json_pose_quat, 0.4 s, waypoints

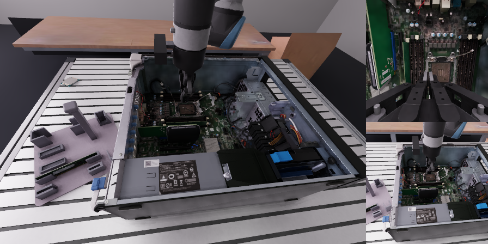R 323 166 114, 0 0 -100, -81 -59 0, 1. Camera 631 313 414, -57 -26 -78, -50 87 7
{"arm": {"position": [0.323, 0.166, 0.114], "rotation": [0.001, -0.892, 0.451, 0.001], "gripper": 0.001}}

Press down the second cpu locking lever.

{"arm": {"position": [0.324, 0.169, 0.076], "rotation": [0.002, -0.892, 0.452, 0.000], "gripper": 0.000}}
